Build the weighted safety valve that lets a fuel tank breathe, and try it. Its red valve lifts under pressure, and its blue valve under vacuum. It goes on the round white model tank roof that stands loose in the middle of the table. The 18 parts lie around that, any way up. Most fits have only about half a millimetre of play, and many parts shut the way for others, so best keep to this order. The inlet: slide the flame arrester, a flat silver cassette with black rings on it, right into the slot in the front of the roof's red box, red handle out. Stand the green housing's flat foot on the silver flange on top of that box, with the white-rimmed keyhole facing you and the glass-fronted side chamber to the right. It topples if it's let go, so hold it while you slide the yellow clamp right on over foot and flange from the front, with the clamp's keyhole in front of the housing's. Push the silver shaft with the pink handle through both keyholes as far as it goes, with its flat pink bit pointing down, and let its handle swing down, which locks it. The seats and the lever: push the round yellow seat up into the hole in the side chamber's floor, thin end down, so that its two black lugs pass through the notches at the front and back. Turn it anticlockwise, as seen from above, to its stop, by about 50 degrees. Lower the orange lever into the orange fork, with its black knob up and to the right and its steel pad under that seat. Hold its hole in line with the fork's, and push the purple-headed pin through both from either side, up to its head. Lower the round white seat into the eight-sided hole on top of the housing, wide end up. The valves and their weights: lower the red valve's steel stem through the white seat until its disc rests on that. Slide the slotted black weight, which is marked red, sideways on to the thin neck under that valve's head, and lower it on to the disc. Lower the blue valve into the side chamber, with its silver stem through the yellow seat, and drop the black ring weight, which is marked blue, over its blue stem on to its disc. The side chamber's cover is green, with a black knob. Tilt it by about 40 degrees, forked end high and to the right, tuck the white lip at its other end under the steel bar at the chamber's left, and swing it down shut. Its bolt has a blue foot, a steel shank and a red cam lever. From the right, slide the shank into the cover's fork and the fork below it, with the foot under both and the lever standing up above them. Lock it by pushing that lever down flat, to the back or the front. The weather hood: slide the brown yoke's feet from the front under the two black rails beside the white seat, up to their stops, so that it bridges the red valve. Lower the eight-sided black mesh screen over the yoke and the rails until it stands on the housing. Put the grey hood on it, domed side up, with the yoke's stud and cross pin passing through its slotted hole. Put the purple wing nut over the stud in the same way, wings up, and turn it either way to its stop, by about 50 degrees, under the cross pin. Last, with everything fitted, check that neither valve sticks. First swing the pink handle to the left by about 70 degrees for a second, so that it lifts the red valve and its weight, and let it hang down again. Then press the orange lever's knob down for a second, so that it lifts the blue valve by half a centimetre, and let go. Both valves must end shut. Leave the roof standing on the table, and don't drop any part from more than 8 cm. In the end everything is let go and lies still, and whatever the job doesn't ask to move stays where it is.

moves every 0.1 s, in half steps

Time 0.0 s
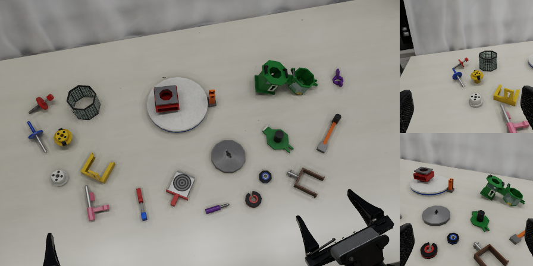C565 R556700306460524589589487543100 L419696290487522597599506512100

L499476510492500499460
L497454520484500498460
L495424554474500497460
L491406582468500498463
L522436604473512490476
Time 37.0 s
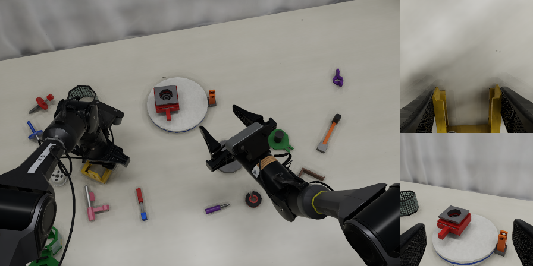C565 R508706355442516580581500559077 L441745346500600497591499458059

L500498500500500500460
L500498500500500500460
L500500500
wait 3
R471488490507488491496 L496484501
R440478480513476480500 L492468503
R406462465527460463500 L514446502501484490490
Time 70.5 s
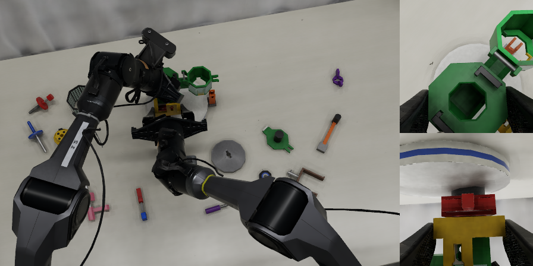C565 R480730371490550586401500488060 L479717383531587539579499439067

R498500514
R498500514
R498500512
R498500514
R498500514
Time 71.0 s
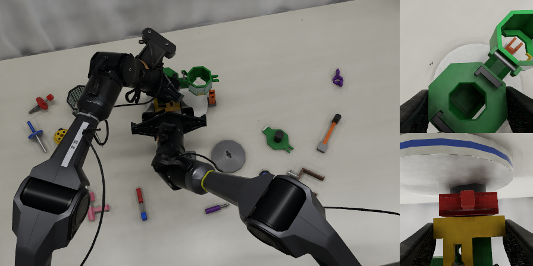C565 R480730374490550586401500488060 L479717383531587539579499439067

R498500512
R498500512
R498500516
R498500514
R498500514
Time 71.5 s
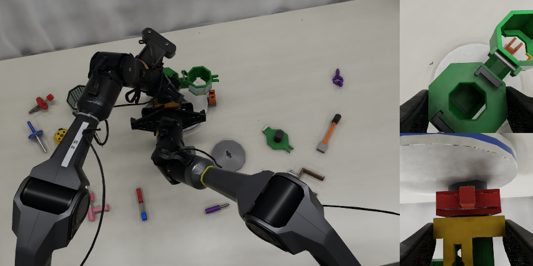C565 R479730376490550586401500488060 L479717383531587539579499439067

R498500514
R498500516
R498500516
R500500500500500500490
hold
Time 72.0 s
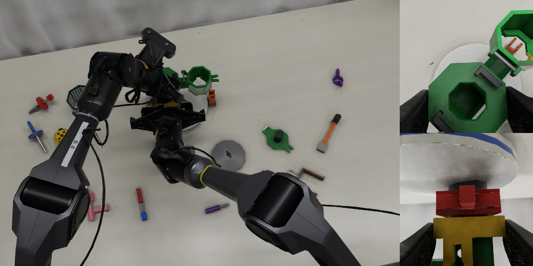C565 R479730376491551586401501488060 L479717383531587539579499439067

hold
hold
R500500502500500500515 L500500498500500498514
R500500502500500500515 L500500498500500498514
R500500502500500500512 L500500498500500500511
L499494496
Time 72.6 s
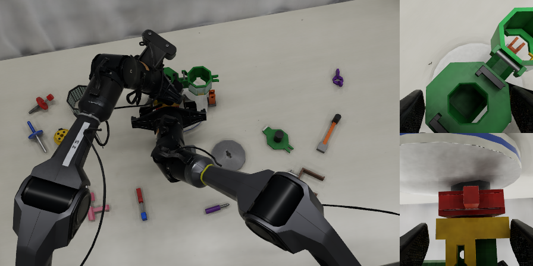C565 R480730377491551586401501489072 L480719384531587539579499439079

R496498497 L499488496
R496498497 L498488498
R496500497 L498490498
R496500497 L496490497
R496490483 L488476496
R496482469502498500500 L479464493502498502500
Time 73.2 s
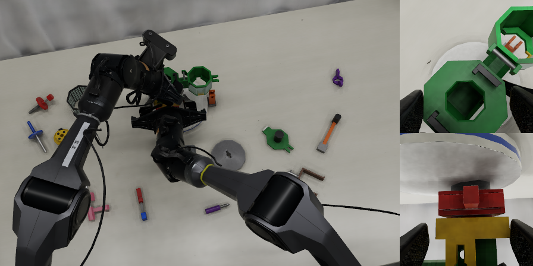C565 R480730376491551585401501489072 L480718383531587538579498439079

R496476451501504508500 L476450483502500500500
R496470439500508516500 L475444474503504496500
R481474443499518536500 L469446462504514486500
R470482450497528552500 L468448451507522477500
R462490451493536564500 L465440443516526468500
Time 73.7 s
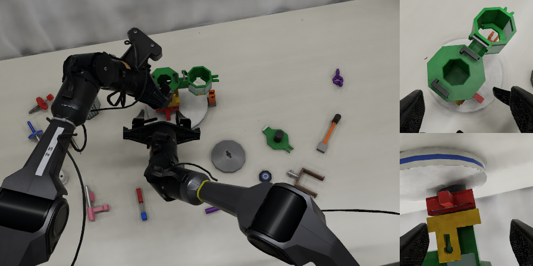C565 R475727365488551585402481498072 L475706374542583536573493431079

R458492450490538571500 L462430440525526461500
R453494445489542579500 L453424443535518462500
R452500439489546585500 L447422444541508463500
R452504435486548587500 L445434456542498471500
R452504433484548589500 L446446467537492477500
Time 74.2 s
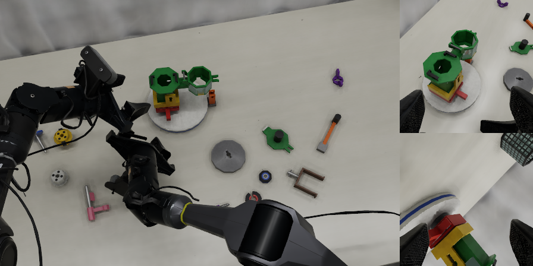C565 R463727353484550585430434526072 L466691361564560547563494423079

R455504431482548590500 L456464480528490486500
R457502432482548590500 L465476487519490491500
R459504428482550590500 L478488497511492495500
R461504426480550588500 L486496502504494497500
R466504425480550588500 L491500505
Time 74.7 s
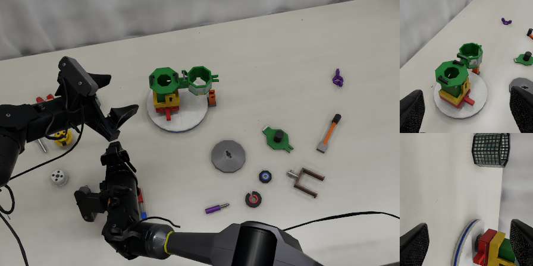C565 R453727338480551584492414550072 L462686358565551556565499424079

R468504425480548586500 L492502503
R472504426479548584500 L492502503
R475506428479546580500 L492502503
R478506426479546578500 L494502503
R480508425479546578500 L496502503
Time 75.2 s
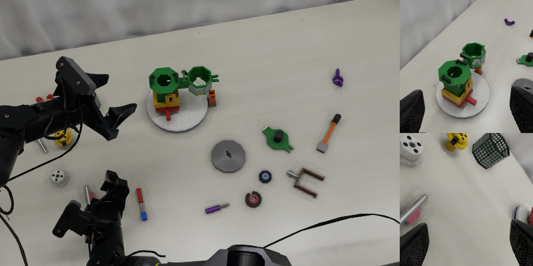C565 R446728323477551583554436555072 L461686359564551557567499426079

R482508423477548580500
R484508421475548579500
R487510418475550581500
R489512416475550581500
R492520436479542568500
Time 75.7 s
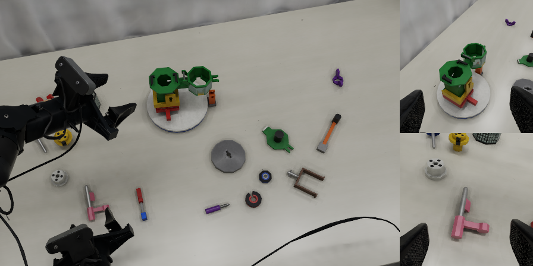C565 R442730306474552581592487537072 L461686359564551557567499426079

R494528457483534552500
R498530488492520529500
R502528512498512512500
R504518515501506504500
R502506514
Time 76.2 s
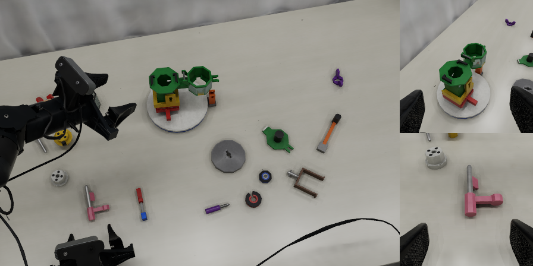C565 R441736302475553581596505527072 L461686359564551557567499426079

R501498510
R499494508
R499496508
R499496508
R499496506
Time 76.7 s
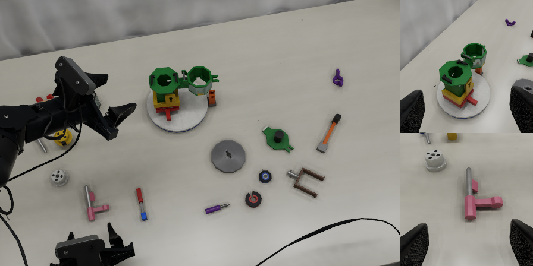C565 R441736303475552581596505527072 L461686359564551557567499426079

R499498504
hold
hold
hold
R501506504498502498460
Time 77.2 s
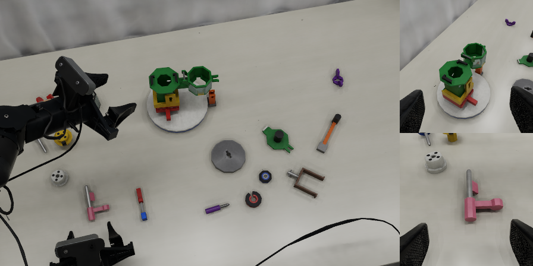C565 R441735304474552581596505527066 L461686359564551557567499426079

R501510508499502496460
R500512514498502498474
R502512514496502497493
R500512514
R496512512
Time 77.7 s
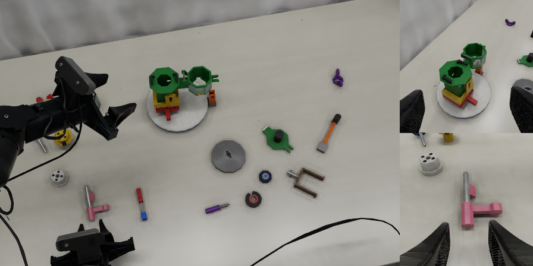C565 R441737307476552582597505525034 L461686359564551557567499426079

R493514519498500498500
R490518527
R488522533
R487524535
R491518525
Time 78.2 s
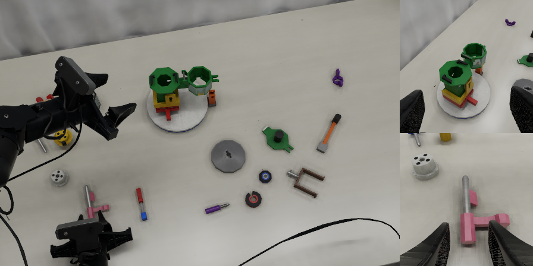C565 R439741313477553582597505524034 L461686359564551557567499426079

R494512515
R495506505
R496502499
R496500497
R496498497
R496498497
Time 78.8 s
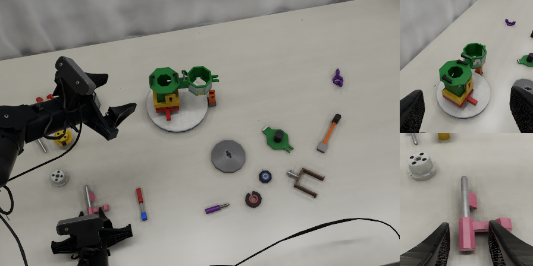C565 R439742315477553582597505524034 L461686359564551557567499426079

R496498497
hold
hold
hold
hold
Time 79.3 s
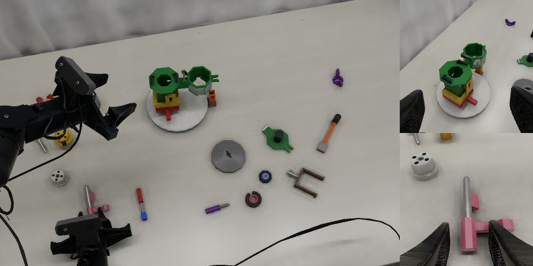C565 R438742314477553581597504525034 L461686359564551557567499426079

R500500498500500502467
R500500498500500502467
R500502498500500502482
R502500500502500500488
R502500500502500500488
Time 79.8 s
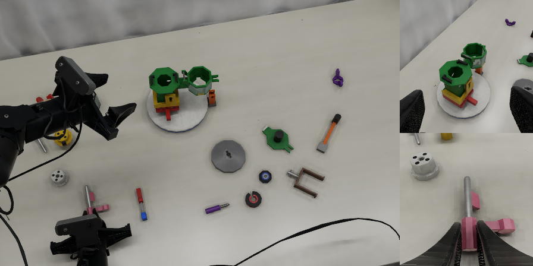C565 R438742314476553581597505525013 L461686359564551557567499426079

R500500498500500500488
R500500498
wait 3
R504486501
R506472501498502500490
R497440494494498503490
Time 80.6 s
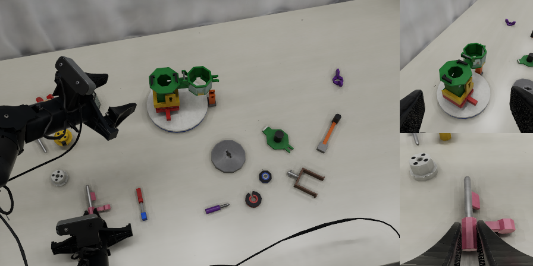C565 R439741314476554581597505525013 L461686359564551557567499426079

R487408488491494509490
R478388483478484515490
R471380478467474522490
R493444495445464521490
R518508515431458519490
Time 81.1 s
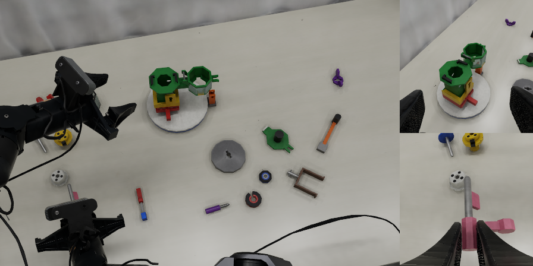C565 R436724311459567562591522536013 L461686359564551557567499426079

R550540547433466529490
R568540568440478542490
R579506589463500553490
R580474608484516558490
R568458596497522550490
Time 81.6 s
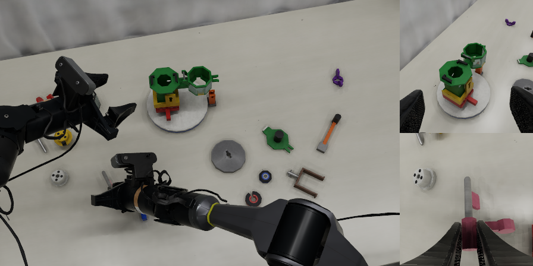C565 R454732327438570535578556527013 L461686359564551557567499426079

R550456577505522537490
R562454583514528532490
R584454594521536527490
R607454607525542526490
R619456609526544520490
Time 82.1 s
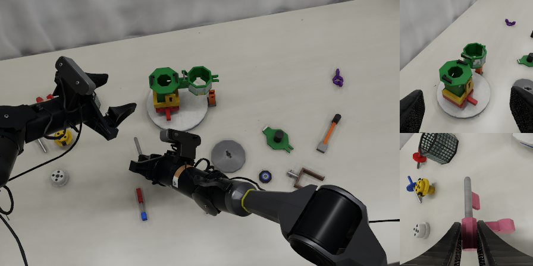C565 R471727343436556553572568515013 L461686359564551557567499426079

R622456601526544514490
R592462581523532509490
R562466565519524507490
R530474546514512504490
R511478536510506503490
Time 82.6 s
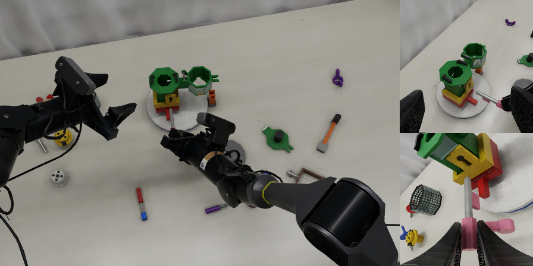C565 R486724355445547569571570509013 L461686359564551557567499426079

R505482525506504503490
R499482520506502503490
R498484516
R498486514
R498488514
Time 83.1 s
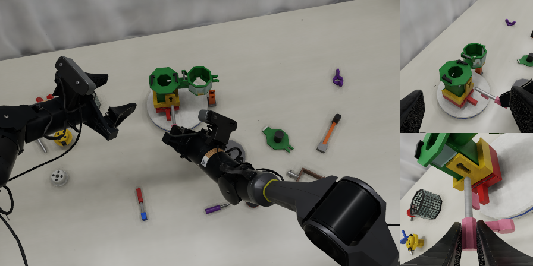C565 R487723357446546570571570508013 L461686359564551557567499426079

R498488514
R499490510
R499494506
hold
hold
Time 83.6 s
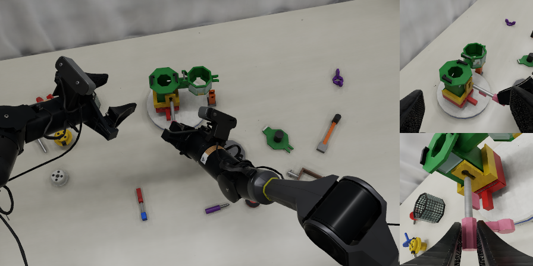C565 R486722358445545571570570509013 L461686359564551557567499426079

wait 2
R502496502
R502494502501500504490
R501496504
R499496506
R499500506
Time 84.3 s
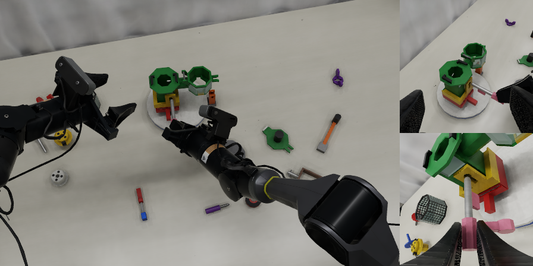C565 R487721359445544571570571511013 L461686359564551557567499426079

R499502506
R499500504
hold
hold
hold
hold
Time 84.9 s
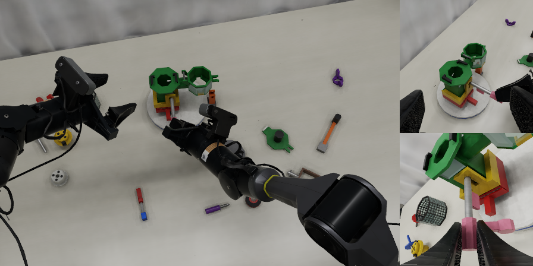C565 R486721360445544571569571511013 L461686359564551557567499426079

R500504500496500499490
R498504502
R499504504
R499506504
R499506506
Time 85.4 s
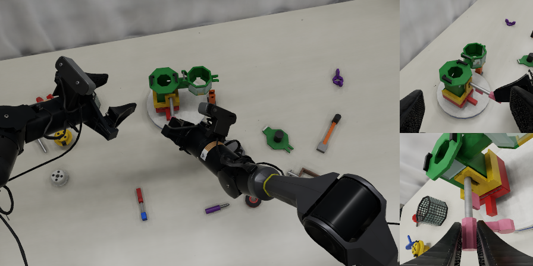C565 R486721360444544570569571510013 L461686359564551557567499426079

R501504508
R501502510
R500502514
R500502514
R500502516
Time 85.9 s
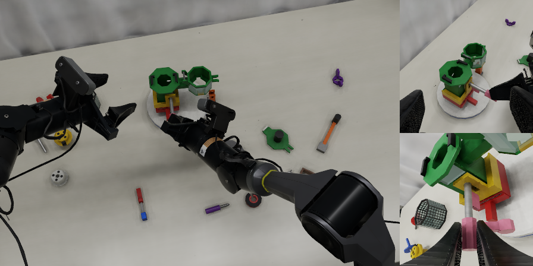C565 R486721363444544570569571510013 L461686359564551557567499426079

R500502516
R500502514
R500502514
R500502514
R500502512
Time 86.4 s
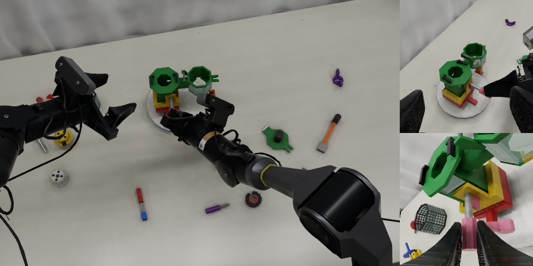C565 R485721366444544571569571510013 L461686359564551557567499426079

R500502514
R500502514
R500502514
R500502514
R500502514
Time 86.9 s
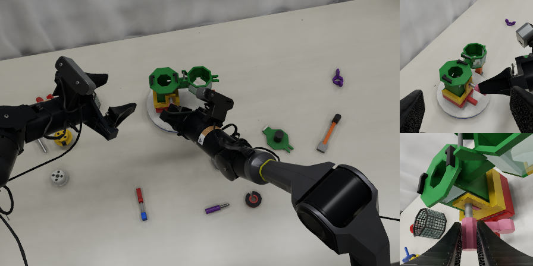C565 R485721369444544571569571510013 L461686359564551557567499426079

R500502512
R500502514
R500502514
R500500514
R500500514
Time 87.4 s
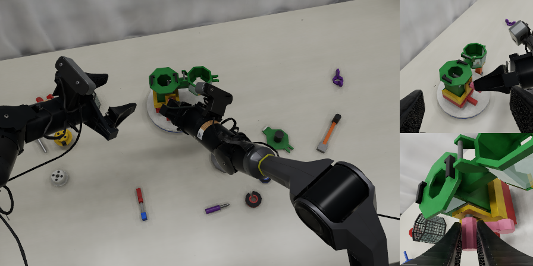C565 R484721372444544570569571510013 L461686359564551557567499426079

R500502514
R500502514
R500500514
R500500500
hold
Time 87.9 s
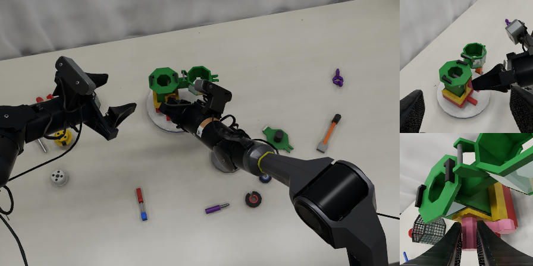C565 R484721373444545570570571509013 L461686359564551557567499426079

R502500500
hold
R500500500500500500514 L500500500500500500481
R500500500500500500509 L500500500500500500481
R502500500500500500505 L500500500500500500491
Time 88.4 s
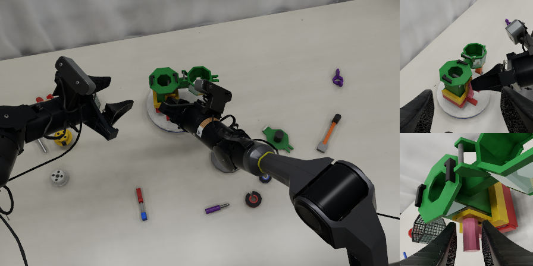C565 R484721373444545570570571510022 L461686359564551557567499426062

hold
hold
hold
hold
hold
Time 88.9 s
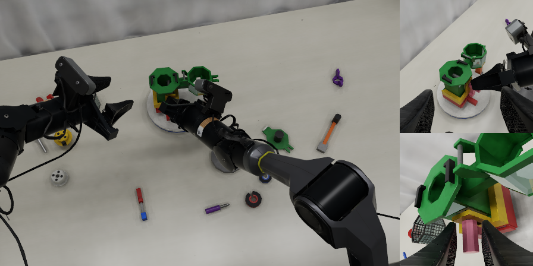C565 R484721373444545570570571509022 L461686359564551557567499426061

R504494488 L492528501490490503500
R507488477502498500500 L485556504479478503500
R519478464 L463592505469458506500
R526468455504496499500 L443618506462442509500
R540456459521488483500 L426628498464432511500
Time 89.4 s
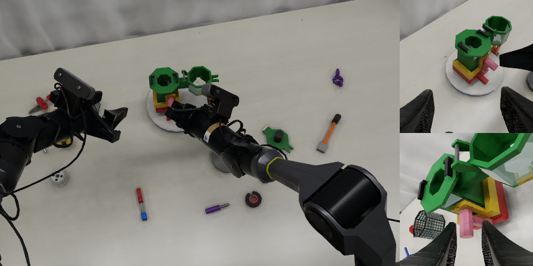C565 R489719368445545570570570510022 L453701359548562562583490445061

R549448466537480469500 L414628493468426512500
R557442469551474454500 L401614483478420515500
R560440472558472447500 L392602475486416516500
R559442468560472442500 L384582464502414516500
R557446465560472442500 L381568458514414518500
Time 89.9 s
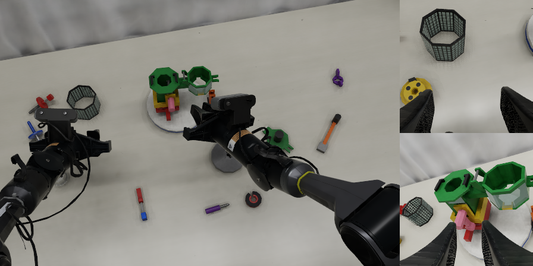C565 R500707362444538574583536543022 L431725353502574567600495503061

R549456468551476448500 L407548471522434513500
R542464471544480456500 L433534487527456512500
R529474478533486468500 L467524506519478507500
R521482483523490477500 L488518517514492504500
R512488489512494487500 L500508516508500503500
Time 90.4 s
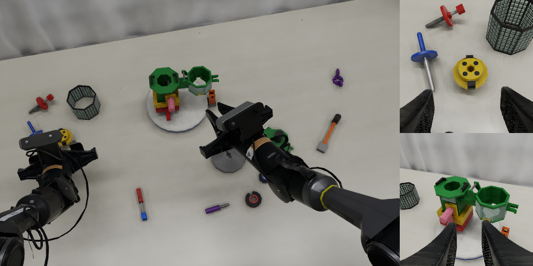C565 R506701358444533576581503558022 L419734349478567571595499530061

R505494493507496493500 L504500513506504501500
R503496494 L505494511
R503498494 L505492509
R503498494 L505492507
R503496496 L503492506
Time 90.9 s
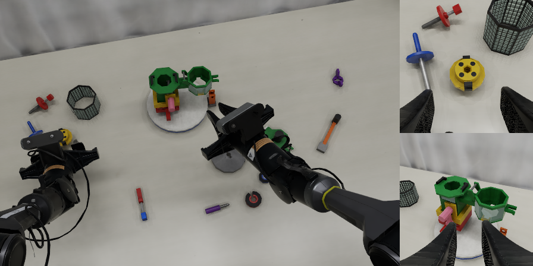C565 R507701357444533576580500559022 L419734350479566572596498529061

R501496496 L501494506
L501496504
hold
hold
hold
L498510512498496502500
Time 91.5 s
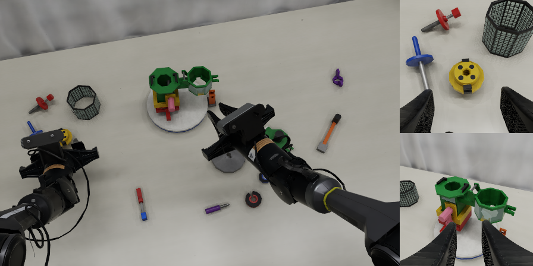C565 R507701357444533576580499560022 L420733351479565573596499529061

L499522526
L492526531500496502500
L488526533
L486524530
L486522532
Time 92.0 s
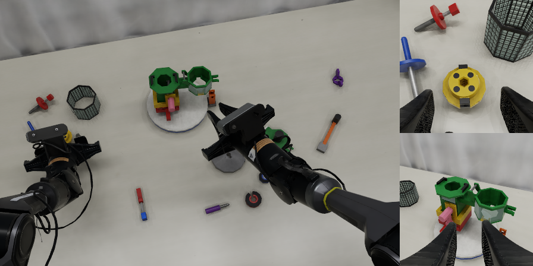C565 R507701357444533576580499560022 L419739356478566572595500530061

L489516525
L491510519
L494504511
L493500505
L494498503
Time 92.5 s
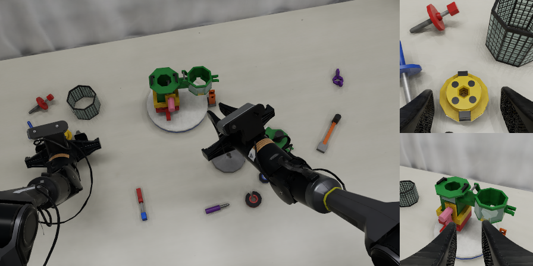C565 R507701357444533576580499560022 L418742359478566572595500530061

L496496503
L496496501
L496498501
L496498501
hold
hold
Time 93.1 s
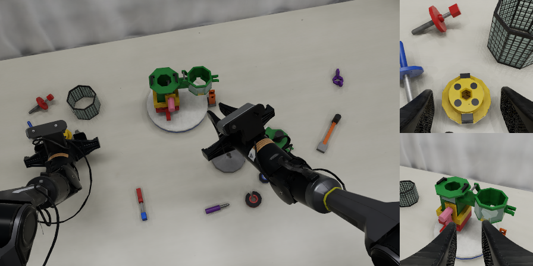C565 R507701357444533576580499560022 L417741359477565572595500530061

hold
hold
L500500500500498500460
L500500500500498500460
L500500500500500500460
L502500500500500500460
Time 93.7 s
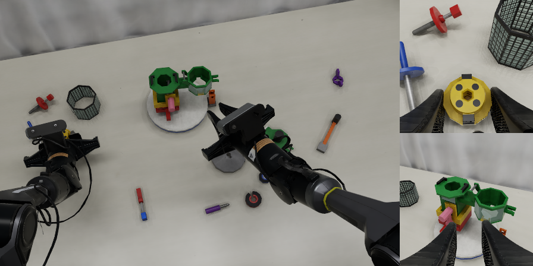C565 R507701357444533576580499560022 L417741359477565572595500531042

L502500500500500500460
L502500500500500500460
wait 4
R506492501511494493512 L502486498
R512482504524488485512 L504472499
R520470499544476472507 L515438512507512509490
